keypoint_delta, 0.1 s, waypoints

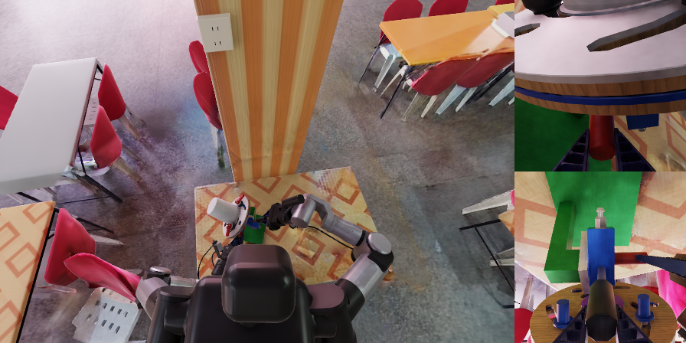R 10 1066 324, -48 87 12, -23 0 -97, 22. L -107 1195 285, 36 15 92, 73 -66 -18, 21. Camera 1314, -2 88 48, 100 2 0

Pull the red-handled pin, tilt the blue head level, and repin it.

R468480507521513484526512505 L505503499495509502508498498
